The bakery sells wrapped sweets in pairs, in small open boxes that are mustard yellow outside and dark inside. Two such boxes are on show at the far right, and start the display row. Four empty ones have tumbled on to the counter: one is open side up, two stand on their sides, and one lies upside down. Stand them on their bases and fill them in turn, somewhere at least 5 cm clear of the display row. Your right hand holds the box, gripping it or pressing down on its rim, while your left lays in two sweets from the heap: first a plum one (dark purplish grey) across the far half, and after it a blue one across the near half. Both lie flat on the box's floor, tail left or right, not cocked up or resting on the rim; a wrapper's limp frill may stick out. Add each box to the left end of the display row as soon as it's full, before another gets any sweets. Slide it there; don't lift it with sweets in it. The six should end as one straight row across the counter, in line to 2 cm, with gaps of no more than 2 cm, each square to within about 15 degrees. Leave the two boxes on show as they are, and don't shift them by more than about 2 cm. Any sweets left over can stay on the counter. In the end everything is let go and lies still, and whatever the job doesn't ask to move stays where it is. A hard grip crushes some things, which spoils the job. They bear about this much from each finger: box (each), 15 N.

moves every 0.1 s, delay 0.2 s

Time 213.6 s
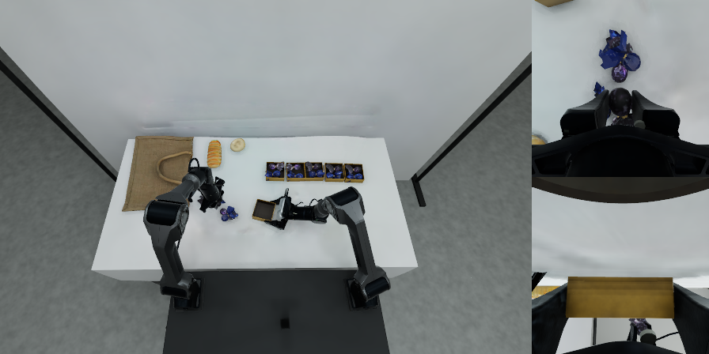C560 R505775366415548522475501403085 L454757368510599497454502411027

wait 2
L510501501500500499500
L519503501499499497500
L532505502499498495500
L539509501497497495500
L540511500497496495500
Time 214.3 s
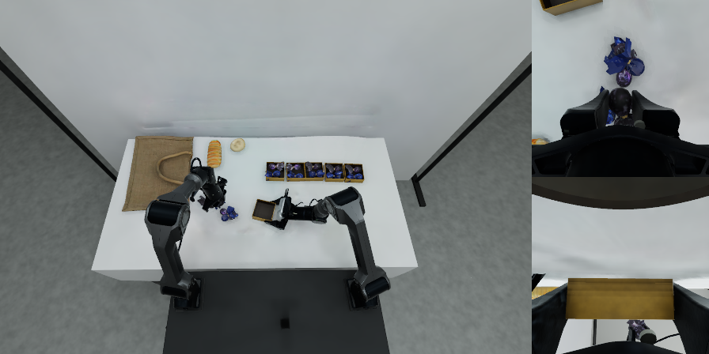C560 R506776366416549522475501403085 L458756368512599497453503412027

L541511500497496495500
L542511500497496494500
L542511501497496494500
L542512501497496494500
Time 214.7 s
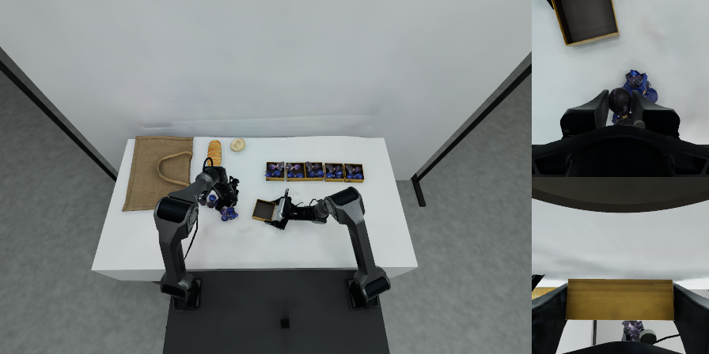C560 R506776366416549522475501403085 L471758368518598495455504411027

L543512501497495494500
L542511502497495494500
L542511502498495494500
L543512502498496494500
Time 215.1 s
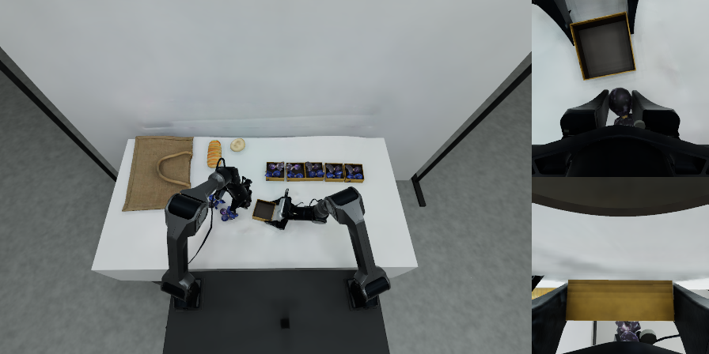C560 R506776366416549522475501403085 L484760368524597493457504410027

L541513502498496495500
L536522503497496496500
L531530504497496496500
L520526504498497498500
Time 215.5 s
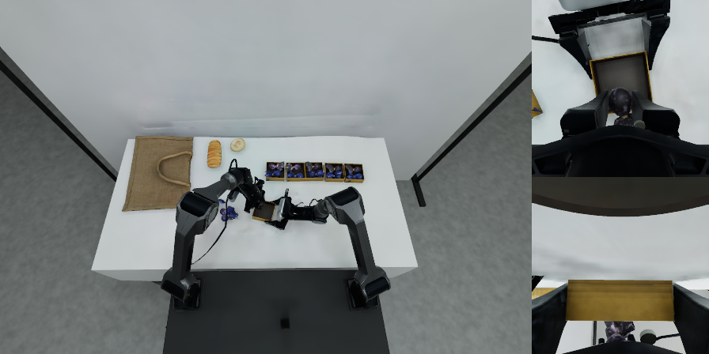C560 R506776366416549522475501403085 L500763369531595491460505408027

L510526504
L503525505
L501524506
L500522505
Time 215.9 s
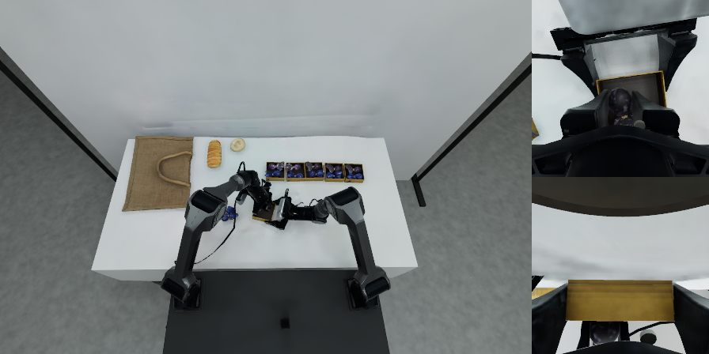C560 R506776366416549522475501403085 L506771370534594490462503407027

L499514504
L499510504
L499510504501498500514
L499510504501498500506
